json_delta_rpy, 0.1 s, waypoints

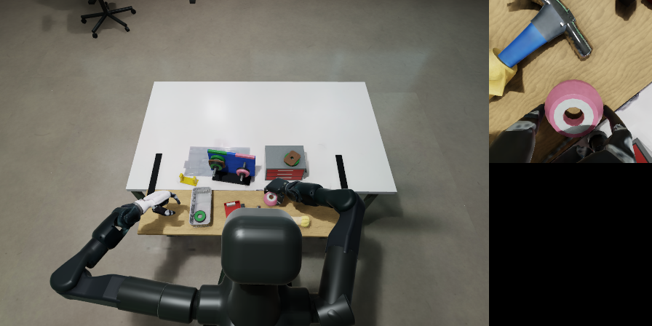R 493 -72 26, -8 3 -100, 69 72 -4, 68, tips 8 78 177, 8 163 188, -5 90 119, -23 94 124, -42 95 121. L 368 327 174, -15 -48 -87, 97 -24 -4, 37, tips -14 107 165, -14 168 173, 1 110 113, 22 112 112, 38 116 113. Camera -89 12 1257, 53 4 -85, 4 -100 -1

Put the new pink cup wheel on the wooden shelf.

{"right": {"position": {"x": -1.4, "y": 1.1, "z": -11.0}, "rotation": {"roll": -0.1, "pitch": 0.4, "yaw": -0.1}, "grip": 0.25, "thumb": {"thumb_x": 0.0, "thumb_y": -0.2, "thumb_z": 0.0}, "index": {"index_x": 0.0, "index_y": 1.0, "index_z": -0.2}, "little": {"little_x": 0.0, "little_y": 0.0, "little_z": -0.1}}, "left": {"rotation": {"roll": 0.0, "pitch": -0.3, "yaw": -0.5}, "grip": 0.45, "thumb": {"thumb_x": 0.1, "thumb_y": 1.6, "thumb_z": -0.3}, "index": {"index_x": 0.0, "index_y": -0.5, "index_z": 0.0}, "little": {"little_x": 0.0, "little_y": 0.0, "little_z": -0.1}}}
